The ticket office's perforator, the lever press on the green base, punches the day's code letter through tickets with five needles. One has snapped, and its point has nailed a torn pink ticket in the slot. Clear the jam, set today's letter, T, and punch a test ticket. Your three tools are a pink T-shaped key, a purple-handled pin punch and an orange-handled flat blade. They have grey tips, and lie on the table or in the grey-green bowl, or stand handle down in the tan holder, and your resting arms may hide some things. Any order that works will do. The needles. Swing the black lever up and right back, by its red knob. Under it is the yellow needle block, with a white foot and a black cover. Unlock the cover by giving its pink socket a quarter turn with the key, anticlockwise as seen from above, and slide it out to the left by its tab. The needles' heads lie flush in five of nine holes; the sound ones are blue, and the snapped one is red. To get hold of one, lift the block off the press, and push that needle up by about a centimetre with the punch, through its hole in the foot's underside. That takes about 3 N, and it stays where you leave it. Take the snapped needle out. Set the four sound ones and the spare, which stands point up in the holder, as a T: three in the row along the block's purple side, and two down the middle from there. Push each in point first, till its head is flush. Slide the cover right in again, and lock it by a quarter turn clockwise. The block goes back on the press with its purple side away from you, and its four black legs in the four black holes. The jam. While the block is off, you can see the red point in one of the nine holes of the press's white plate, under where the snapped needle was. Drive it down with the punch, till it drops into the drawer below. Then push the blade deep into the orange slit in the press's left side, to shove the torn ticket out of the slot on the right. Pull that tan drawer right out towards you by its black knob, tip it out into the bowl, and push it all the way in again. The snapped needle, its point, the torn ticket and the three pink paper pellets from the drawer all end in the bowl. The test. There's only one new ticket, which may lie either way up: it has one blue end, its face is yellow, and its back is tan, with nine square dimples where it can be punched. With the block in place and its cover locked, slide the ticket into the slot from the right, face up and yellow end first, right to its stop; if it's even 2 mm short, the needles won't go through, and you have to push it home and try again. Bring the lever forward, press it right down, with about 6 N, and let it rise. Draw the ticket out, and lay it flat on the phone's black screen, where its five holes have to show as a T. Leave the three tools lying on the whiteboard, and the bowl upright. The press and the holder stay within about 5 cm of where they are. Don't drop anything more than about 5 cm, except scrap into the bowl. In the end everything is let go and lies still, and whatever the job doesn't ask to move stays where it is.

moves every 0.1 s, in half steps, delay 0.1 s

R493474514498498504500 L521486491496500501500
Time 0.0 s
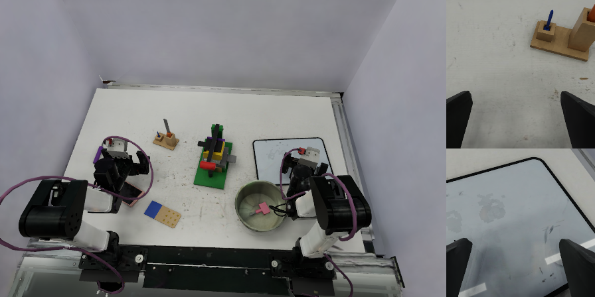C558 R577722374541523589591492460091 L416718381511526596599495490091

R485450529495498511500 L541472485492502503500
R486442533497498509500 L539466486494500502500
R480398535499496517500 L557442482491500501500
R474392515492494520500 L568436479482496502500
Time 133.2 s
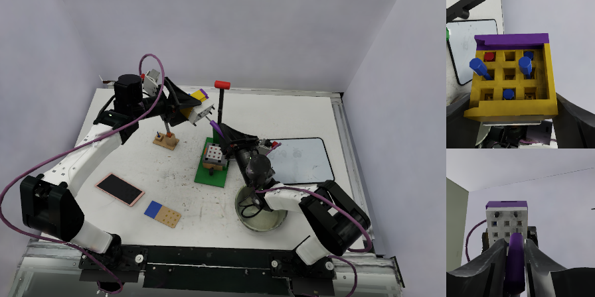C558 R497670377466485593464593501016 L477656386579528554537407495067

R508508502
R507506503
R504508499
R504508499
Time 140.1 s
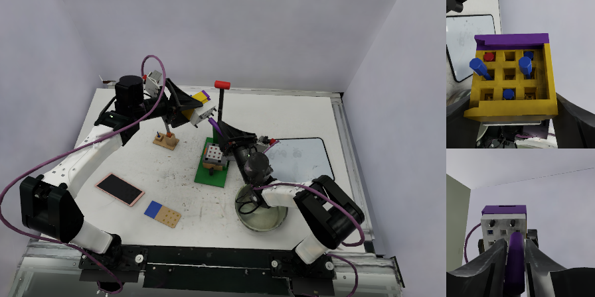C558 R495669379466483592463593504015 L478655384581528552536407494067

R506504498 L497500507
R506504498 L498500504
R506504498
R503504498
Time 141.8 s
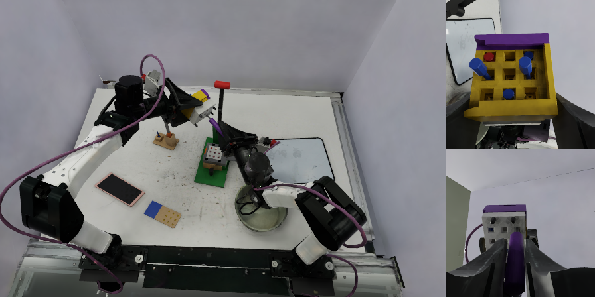C558 R496670379467484593463593503015 L478655385580527554536407494067

R480488520498502494490 L502502496
R477486523 L506500494
R475484524 L507500493
R477486520 L508502490498506501490
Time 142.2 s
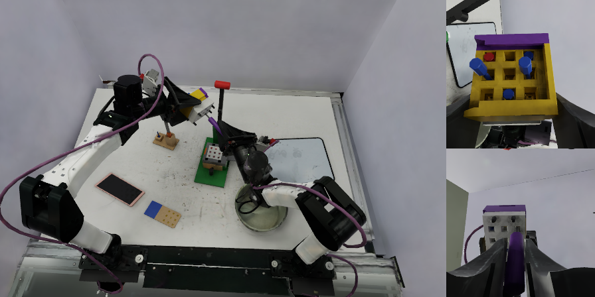C558 R495670380467485593463593502015 L477655386579527555536407494067

R479488516 L508504487497508499490
R481488515 L510504486496508501490
R480488513 L510504486496508501490
R481488515 L508504487496508501490
R481488515 L508504487497506499490
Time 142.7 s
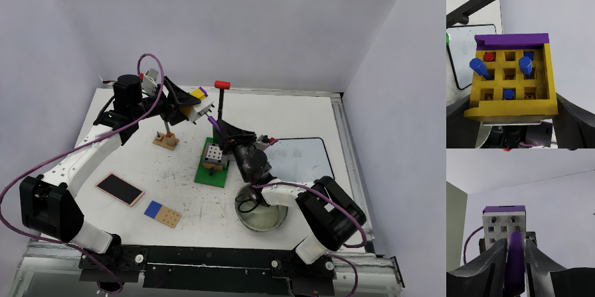C558 R495669381467486593464593501015 L477655386579527556536407494067

R483488511 L505502489
R490492507 L503502493
R495494503 L501502494
R496496501 L501500494
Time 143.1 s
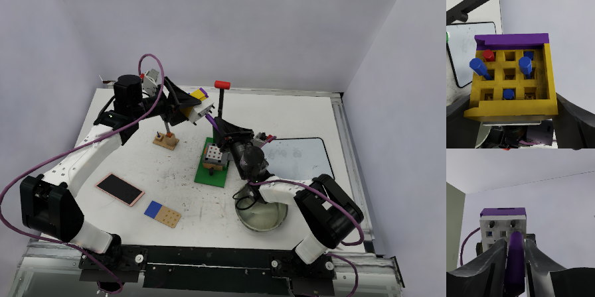C558 R493668382467486593465594502015 L477655386579527555536407494067

R497496499 L502500496
L502502496
L502500496
L501500497
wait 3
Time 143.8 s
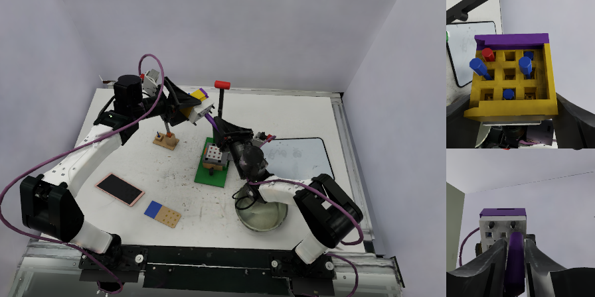C558 R493668382467486593466594502015 L477655386579527554536407494067

hold
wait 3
R498496504
R493494507
R493494507
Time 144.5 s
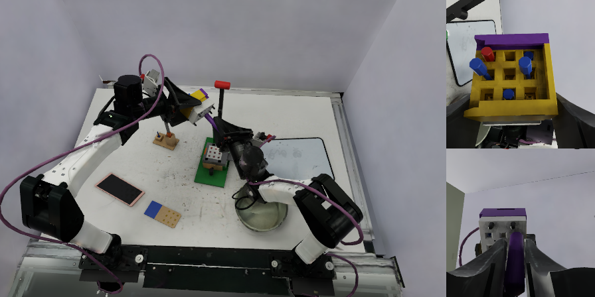C558 R492668382467486593466594502015 L477655386580527554536407494067

R496494505
R498494501 L503500498
R498494501 L502500496
R498494501 L502500496
R498494501 L502498496
R498494501 L502500496
R498494501 L502500496
R498494501 L502500496
